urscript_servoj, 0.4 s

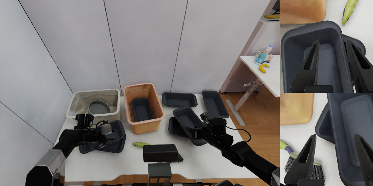R joints 23 67 -45 12 1 19, 262 -218 174, 74 32 -59, 19 -94 -27, 58. L joints -4 80 -56 33 -43 66, 244 198 151, 31 -70 -64, -95 -22 -21, 41. Camera -83 43 815, 69 1 -72, -2 -100 -3
servoj([0.3977, 1.1780, -0.7815, 0.2063, 0.0213, 0.3308]) # right
rq_move(102) # right
servoj([-0.0627, 1.4034, -0.9726, 0.5808, -0.7574, 1.1577]) # left
rq_move(148) # left

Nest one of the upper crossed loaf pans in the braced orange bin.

servoj([0.4200, 1.3938, -1.0538, 0.3626, 0.0996, 0.3953]) # right
rq_move(124) # right
servoj([0.1851, 1.5227, -1.1345, 0.8478, -0.8516, 1.3623]) # left
rq_move(143) # left
